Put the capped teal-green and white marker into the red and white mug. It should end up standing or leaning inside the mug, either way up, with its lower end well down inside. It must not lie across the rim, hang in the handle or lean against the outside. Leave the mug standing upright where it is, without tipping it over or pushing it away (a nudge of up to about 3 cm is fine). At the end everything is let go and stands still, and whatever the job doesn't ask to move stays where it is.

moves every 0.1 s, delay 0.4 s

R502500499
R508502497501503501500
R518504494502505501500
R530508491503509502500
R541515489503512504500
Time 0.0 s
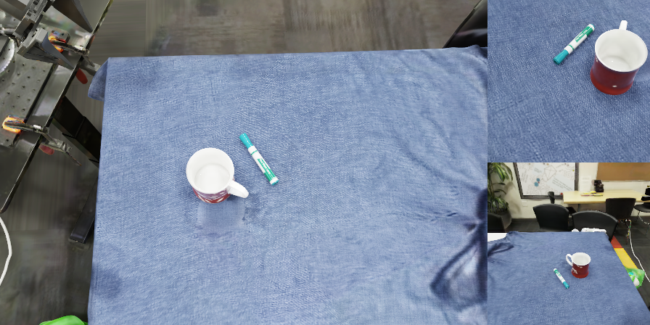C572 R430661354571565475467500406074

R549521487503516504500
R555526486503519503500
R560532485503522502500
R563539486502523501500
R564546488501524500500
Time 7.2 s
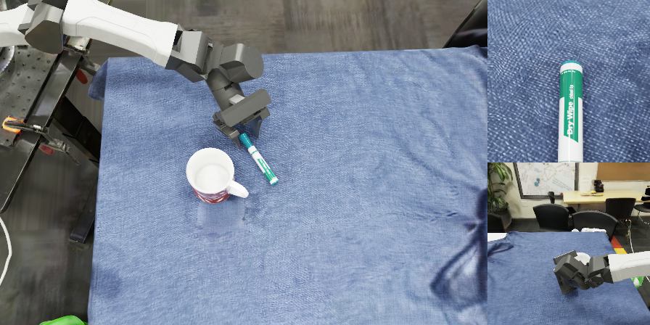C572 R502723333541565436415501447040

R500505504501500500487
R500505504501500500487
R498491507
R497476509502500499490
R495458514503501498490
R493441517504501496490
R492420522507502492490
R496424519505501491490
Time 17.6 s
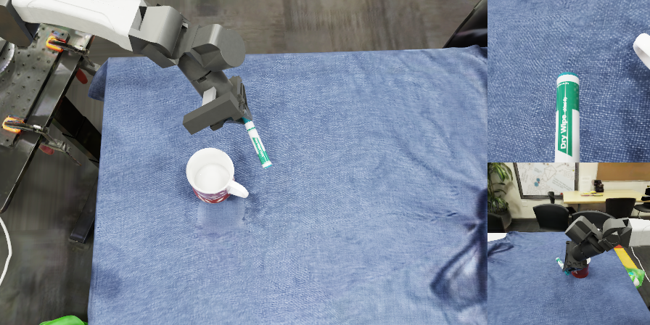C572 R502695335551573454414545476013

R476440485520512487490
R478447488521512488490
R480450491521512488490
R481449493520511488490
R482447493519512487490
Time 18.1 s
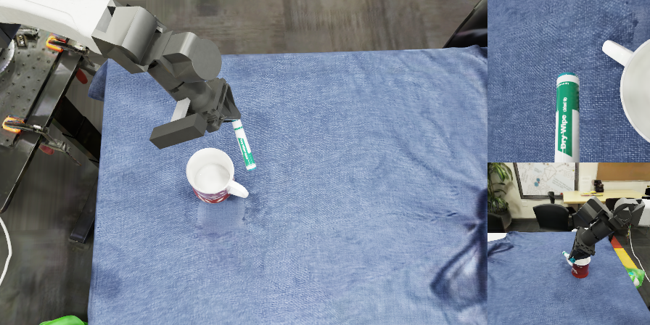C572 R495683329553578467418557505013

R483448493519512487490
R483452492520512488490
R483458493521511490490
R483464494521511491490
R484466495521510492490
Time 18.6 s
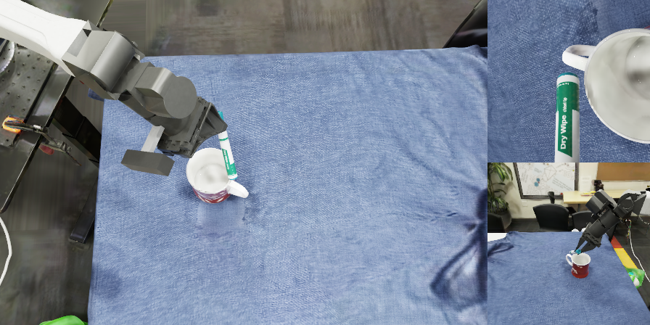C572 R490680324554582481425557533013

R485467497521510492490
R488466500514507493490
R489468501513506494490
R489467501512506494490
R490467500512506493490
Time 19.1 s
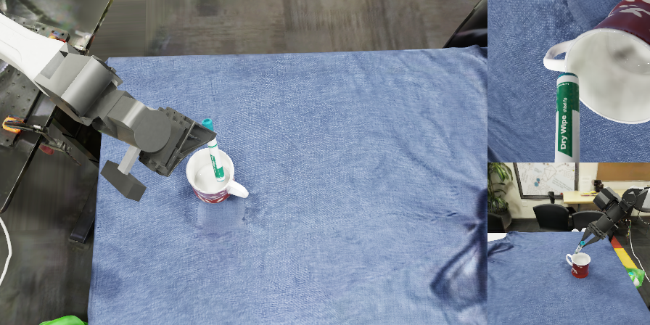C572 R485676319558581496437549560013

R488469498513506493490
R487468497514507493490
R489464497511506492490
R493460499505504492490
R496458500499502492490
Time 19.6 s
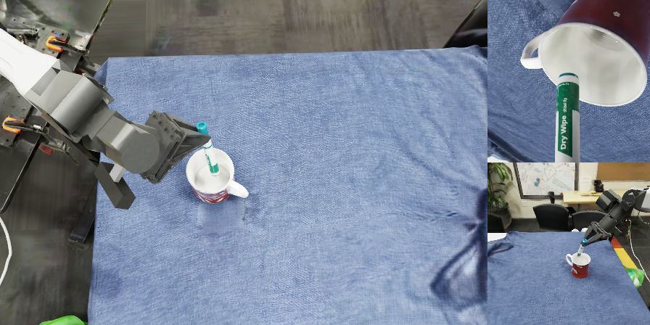C572 R483676317561579510445533577013

R498459502496500493490
R498460501494500493490
R498461501493500493490
R497462500493500494490
R497464500493500494490
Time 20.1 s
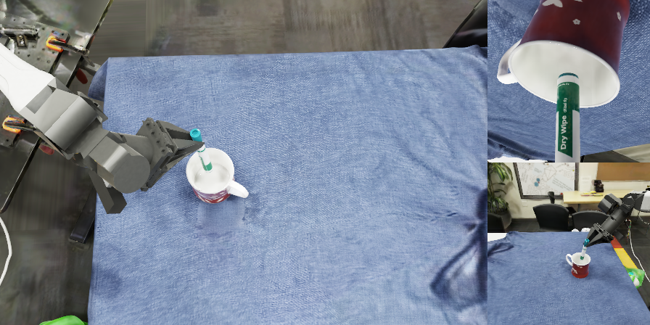C572 R480677316562576518450521584013

R498474499494500496490
R499487499496500498490
hold
R500509498
R500509498
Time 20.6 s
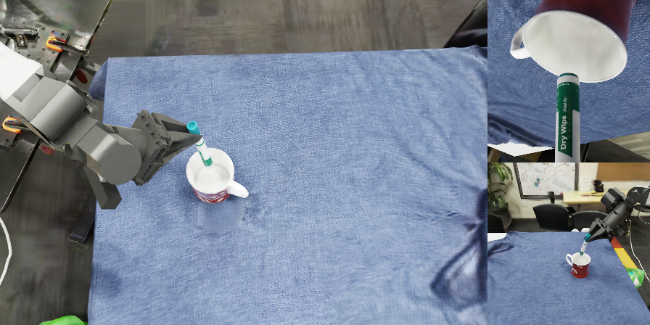C572 R480669317566574515451526583013

R500509499
R500508499
R501508500
R501507500
R501507500
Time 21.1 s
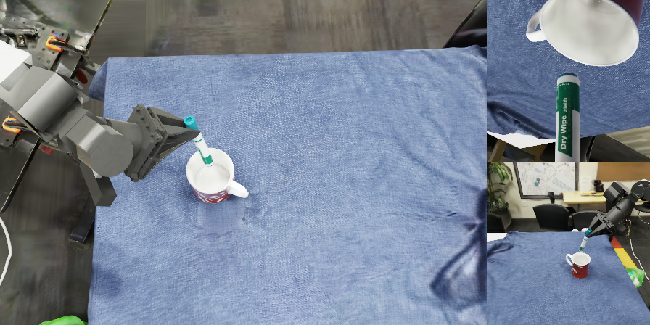C572 R480665316567573513452530582013

R501507500
R501507500
R501506500
R501506500
R500505500
R500502501
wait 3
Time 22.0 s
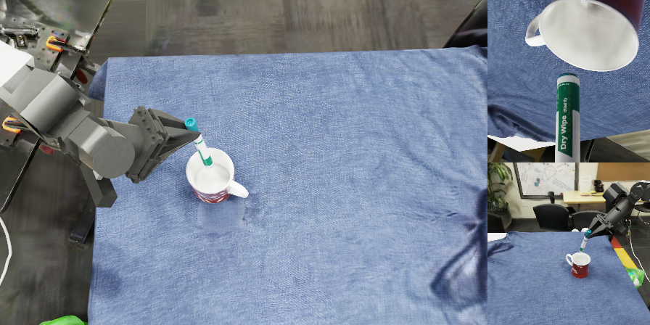C572 R480667316567573513452530583013

R502513496502500501490
R505527490503500503490
R505527491503500503490
R506533489504501503490
R505531490504501503490
R505526489503501502490
R506528489503501502490
R505525489502501501490
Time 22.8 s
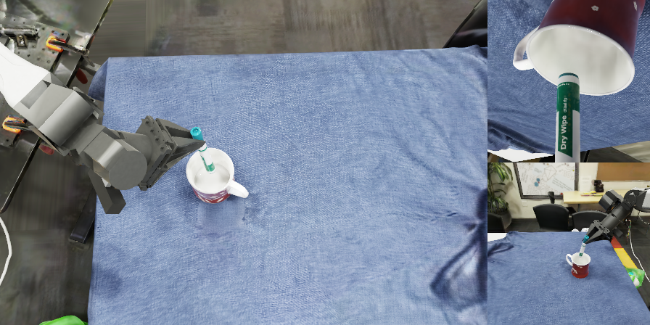C572 R481675315563576515450525583013

R504519490502501501490
R504512490
R504505491
R502503492500501498490
R503503492
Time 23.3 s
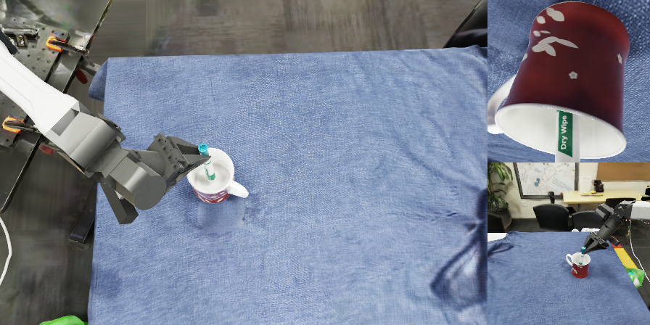C572 R482690314557579520449516585013

R502506492500501499490
R502508493
R502508493501501500490
R502506493
R503503493
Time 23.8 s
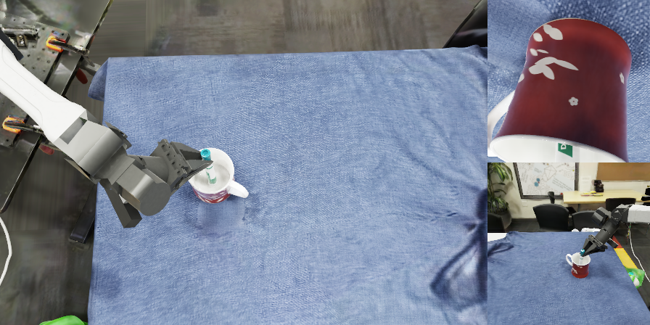C572 R483694313557580520449514585013

R501500493
R501499493
R501500493
R501499494
R501499493
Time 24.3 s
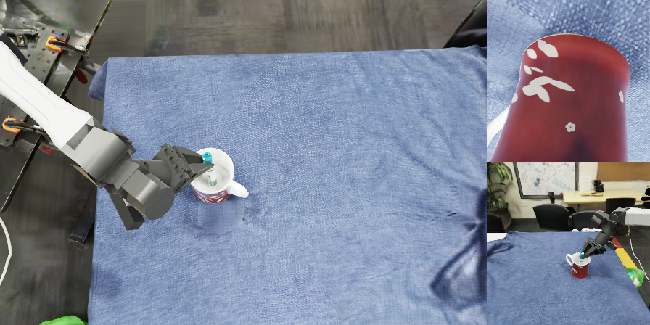C572 R483698312556580521449512585013

R501500494
R501500495
R501500497
hold
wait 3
R501500501500500500523
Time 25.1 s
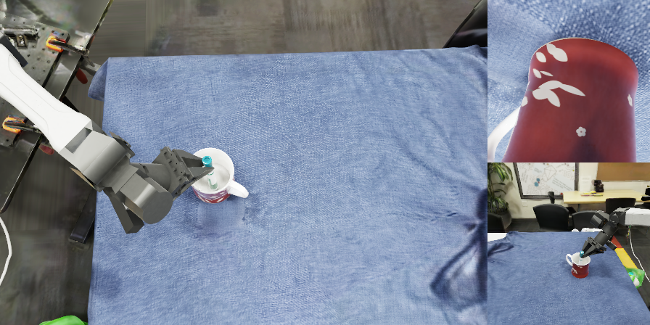C572 R483698311557580521450514585013

R501500501500500500523
R500500501500500500522
hold
R500498501
R500498501
hold
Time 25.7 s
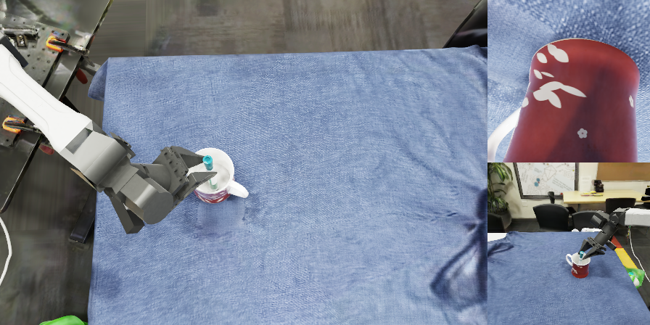C572 R484698311557580521450513585036

R499487502499500499506
R498476504498500498506
R495460507497500496512
R491444510495499494507
R486431515495499493512
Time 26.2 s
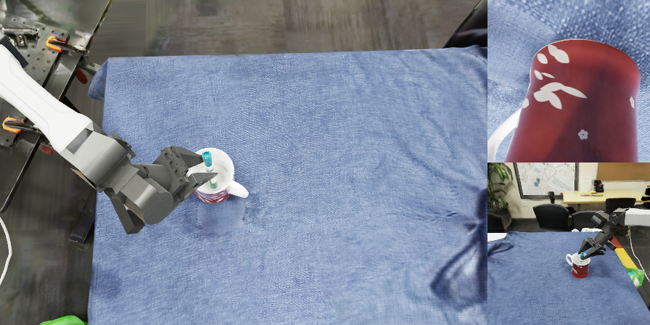C572 R484698310557580521450514585038

R483424519494499493506
R486443516496499495500
R490466512498499497500
R493488508
R494500507
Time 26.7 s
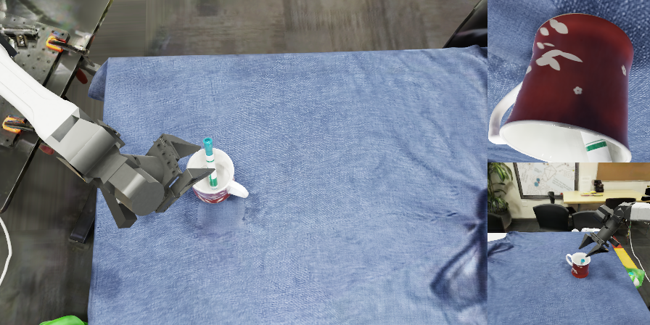C572 R481685313560578518451519585058

R495498507
R496495506
R496495506
R497492504
R498491503
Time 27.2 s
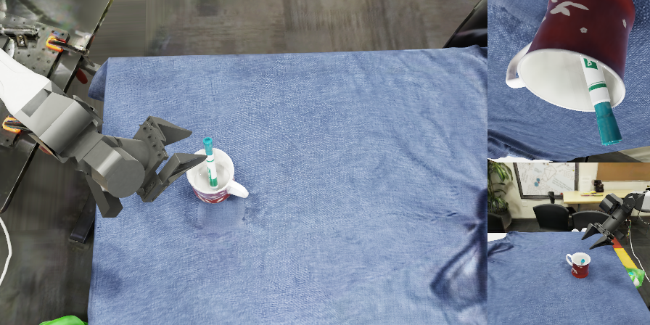C572 R479677314563576516451522584057

R499491502
R500493501
R500496501
hold
hold
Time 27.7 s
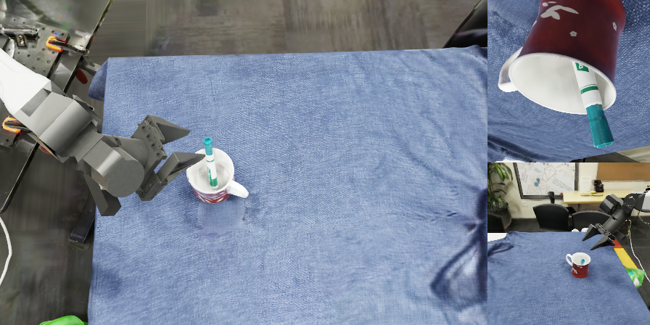C572 R478678315562577517451521585057

hold
hold
hold
hold
hold
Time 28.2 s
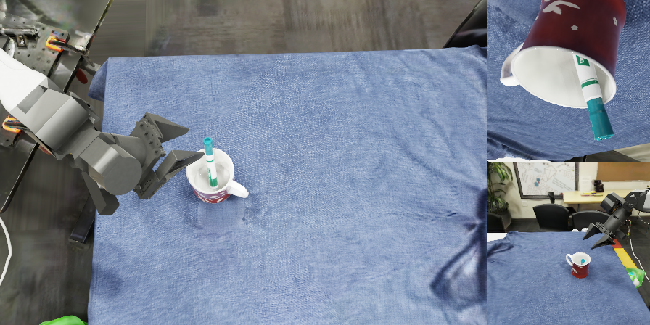C572 R478676315562577517451521585057

hold
hold
hold
hold
hold
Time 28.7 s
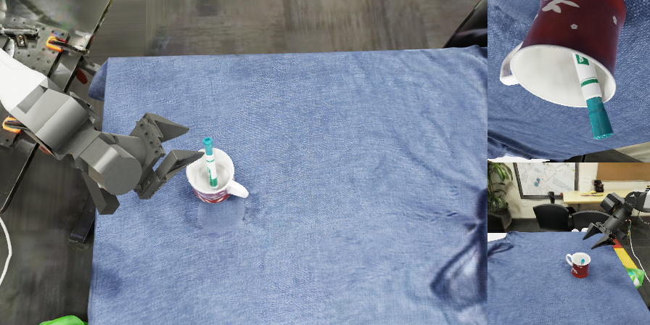C572 R478676315562577517451521584057

hold
hold
hold
hold
hold
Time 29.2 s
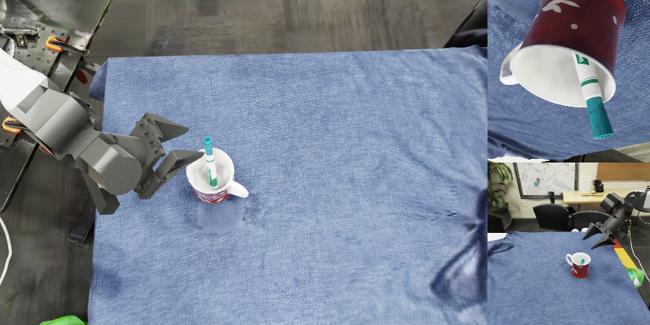C572 R478676315562577517451521584057

done
